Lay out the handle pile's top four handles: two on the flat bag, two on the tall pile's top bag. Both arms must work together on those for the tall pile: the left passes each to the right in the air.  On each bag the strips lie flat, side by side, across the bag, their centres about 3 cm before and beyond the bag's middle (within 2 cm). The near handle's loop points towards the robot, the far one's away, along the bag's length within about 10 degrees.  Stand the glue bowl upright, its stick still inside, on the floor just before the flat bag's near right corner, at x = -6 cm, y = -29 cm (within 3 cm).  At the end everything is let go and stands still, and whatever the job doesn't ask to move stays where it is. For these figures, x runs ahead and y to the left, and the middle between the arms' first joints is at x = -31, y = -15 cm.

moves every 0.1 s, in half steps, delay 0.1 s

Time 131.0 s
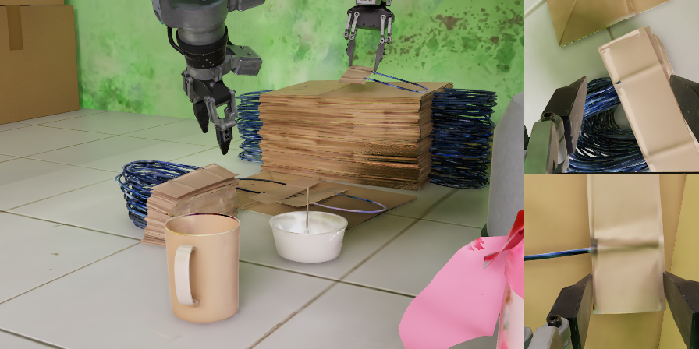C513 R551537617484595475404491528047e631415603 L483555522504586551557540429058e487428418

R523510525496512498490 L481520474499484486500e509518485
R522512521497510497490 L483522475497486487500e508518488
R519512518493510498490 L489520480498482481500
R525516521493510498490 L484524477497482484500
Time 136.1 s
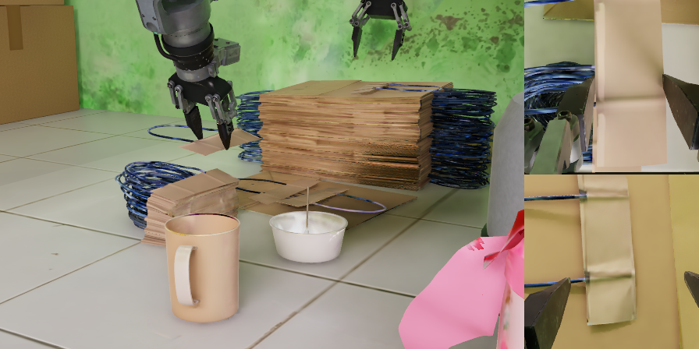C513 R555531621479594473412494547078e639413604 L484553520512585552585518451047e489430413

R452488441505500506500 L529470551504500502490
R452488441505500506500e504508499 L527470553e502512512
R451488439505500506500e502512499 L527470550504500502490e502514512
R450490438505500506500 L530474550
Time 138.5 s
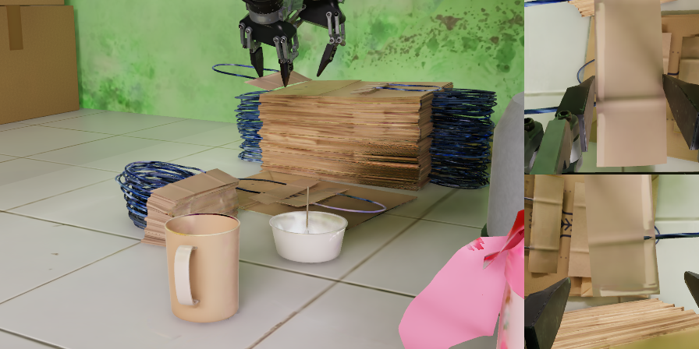C513 R516533580465593487416475548078e623423601 L506534561508582557585524453047e487437435

R496512498 L501498507
R500506500503500500460
R500502500503500500460
R502502496500500500467
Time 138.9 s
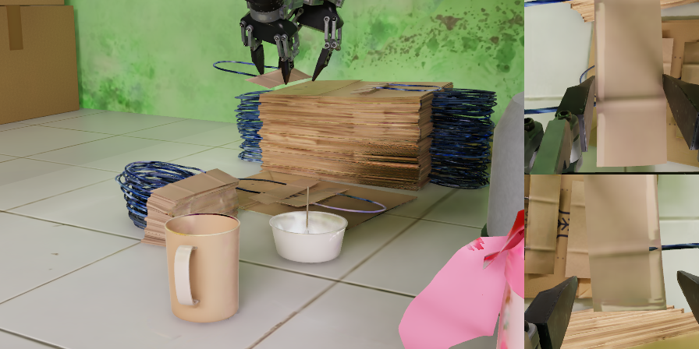C513 R516534580465593488416474548060e622423601 L506534562508582557585525453047e487436436

R502502499500500500485
R502502499500500500489
R502502499500500500489
R502502499500500500489
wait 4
L500498500500500500514
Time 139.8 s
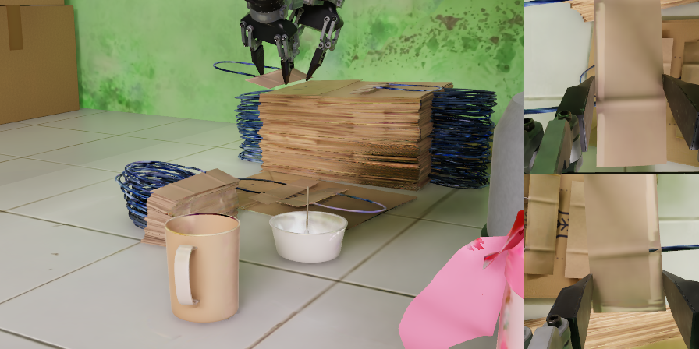C513 R516534580465593489416474548047e622423601 L506534562508582557585525453047e487436436

L500498500500500500513
L500500500500500500510
hold
hold
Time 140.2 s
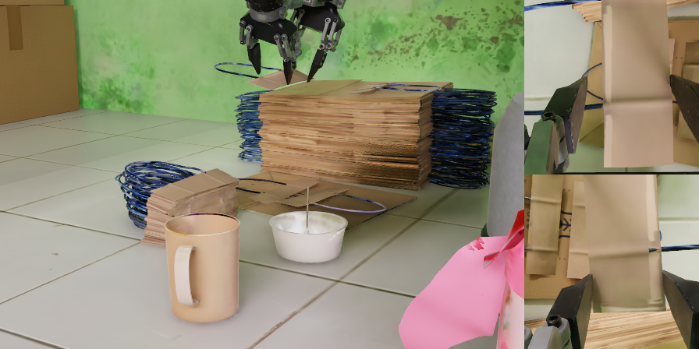C513 R516535580465593488416474548047e622424601 L506534562508581558585525453058e487435435

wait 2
L501484473
L501468450497502500500
R511496520499500498490 L505486437497504500470
R520494538496498495490 L517512438499504498470
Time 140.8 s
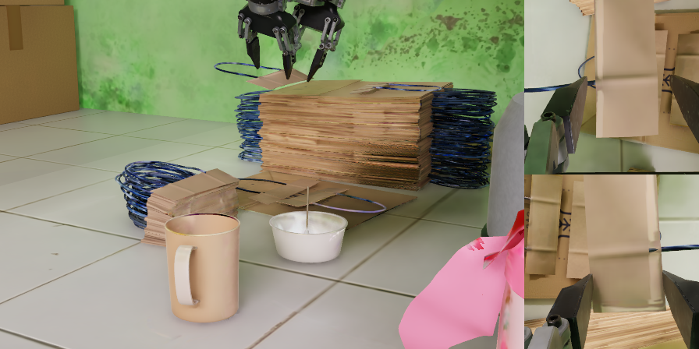C513 R517534580465593487416475548047e623423601 L506530555508582557584525452050e486433429

R526492551 L523536430496502498479
R526492551497500497490 L523538430496502498494
R528494547496500495490 L523536433
R526494551496500495490 L519538431496504498500
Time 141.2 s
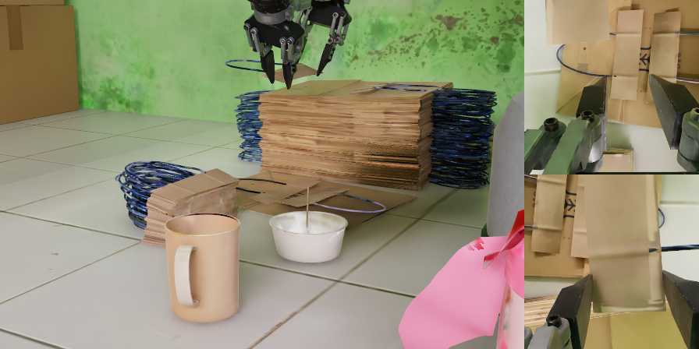C513 R522533589468594485415478547047e626421602 L509535543510582556584524451029e487432422

R525494550496500495490 L522538431
R526496551496500495490 L522536431
R526500551496500495490 L523538430496502498500
R527502553498500494490 L523538430496504498500
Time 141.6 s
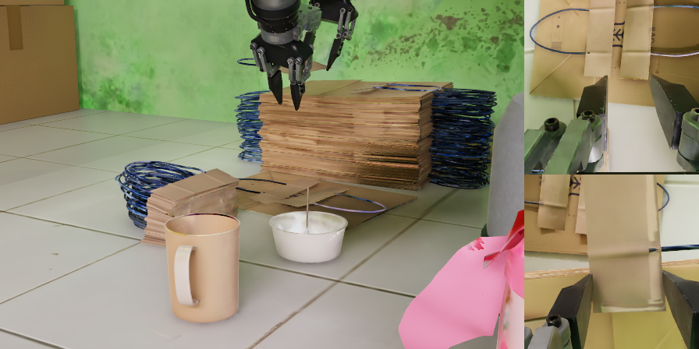C513 R527532599472594481413483547047e628419602 L513543529511583554583522448029e489431413

R529504551498500494490e510510500 L520536432
R527504550496500495490e509512498 L520538430496502498500
R526508548495502497490 L522538431495502497500
R525510550496502495490 L520536432
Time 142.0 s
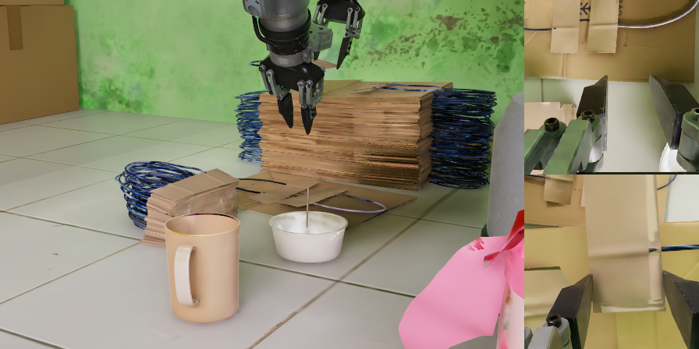C513 R533533608475594478412488547047e629420602 L516550516513584552582521446029e491430406

R526512548496500495490 L519536431497502497500
R525514547 L522538428
R528516547496500495490 L518538429496502498500
R529516546495500494490 L518540427
